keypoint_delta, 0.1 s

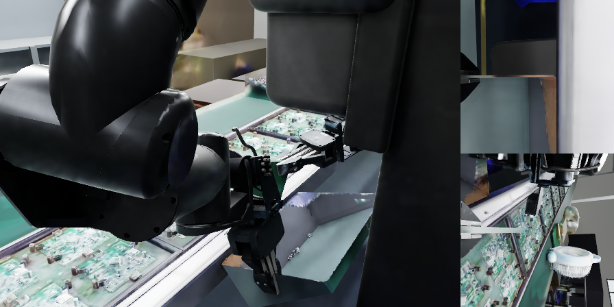R 109 349 733, -86 24 -44, -45 4 89, 7. L 68 457 502, 26 96 -13, 56 -4 83, 3. Camera 450, 0 40 92, 100 0 0

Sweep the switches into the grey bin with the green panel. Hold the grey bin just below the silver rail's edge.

R487500482496498508503498495 L488501483497500496502499503
